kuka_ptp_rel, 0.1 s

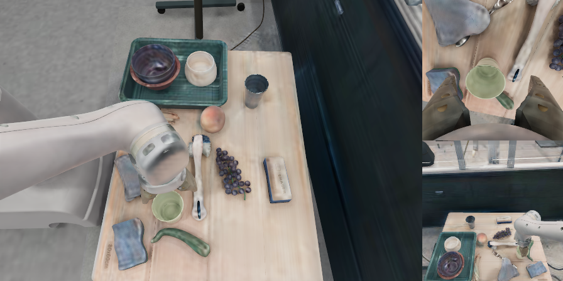R joints -14 37 39 100 -27 55 -65, 473 -196 119, 0 -1 -100, 98 22 -1, 121. Camera 566 -383 768, 2 45 -89, 100 -3 1

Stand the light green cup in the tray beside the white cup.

PTP_REL {A1 -0.06, A2 0.02, A3 0.11, A4 0.02, A5 -0.07, A6 0.01, A7 0.11}
GRIP(122.0)
